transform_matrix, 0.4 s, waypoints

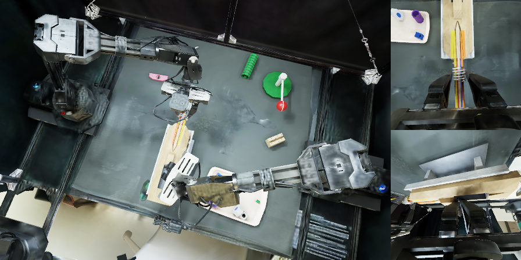R -148 67 138, 21 45 -87, -96 28 -8, 0. L 43 69 121, -52 1 -85, -2 100 2, 33. Camera -204 -40 936, 24 7 -97, 26 -97 0
right matrix: -0.206 -0.956 0.207 -0.148 -0.849 0.280 0.448 0.067 -0.486 -0.083 -0.870 0.138; gripper: 0.000
left matrix: -0.855 -0.017 -0.519 0.043 -0.027 1.000 0.011 0.069 0.519 0.024 -0.855 0.121; gripper: 0.033

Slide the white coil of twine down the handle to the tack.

right matrix: -0.203 -0.956 0.210 -0.142 -0.854 0.278 0.441 0.065 -0.480 -0.090 -0.873 0.139
left matrix: -0.853 -0.020 -0.521 0.039 -0.025 1.000 0.003 0.068 0.521 0.016 -0.853 0.124; gripper: 0.000
